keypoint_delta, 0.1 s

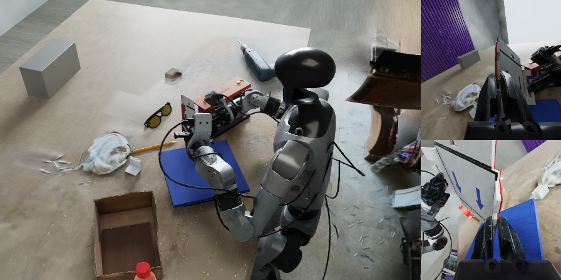R -23 899 1073, -76 2 -65, -47 67 57, 5. L -66 792 972, -36 -3 93, 90 25 36, 5. Camera 1047, 0 66 75, 100 0 0

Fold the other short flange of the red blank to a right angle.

R484489496491507508498500503 L503505509466485486480482485
